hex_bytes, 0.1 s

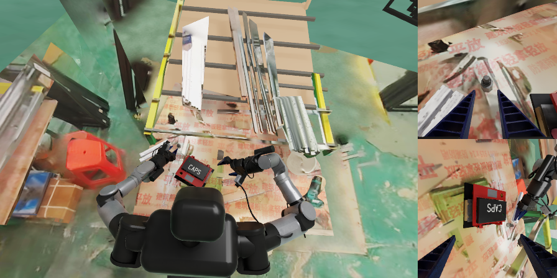R 105 1153 344, -72 69 -2, -66 -67 34, 103. L -209 1310 540, 43 50 75, 86 0 -50, 37. Camera 1379, 1 91 42, 100 -1 0

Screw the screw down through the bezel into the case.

80080080080080080000E7DB7F283B800800800A72
